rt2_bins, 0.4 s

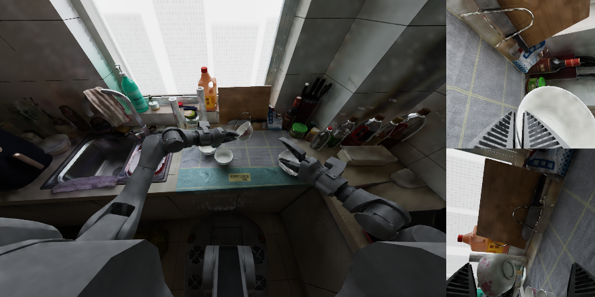R 420 -239 200, 87 43 -25, -15 -26 -96, 118. L 548 -48 166, 46 -80 -39, 6 -40 91, 9. Base. Head 0 50. Camera 50 25 650, 64 0 -76, 1 -100 0

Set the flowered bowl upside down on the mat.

0 142 153 147 122 102 161 0 118 127 145 89 159 148 255 128 128 128 128 128
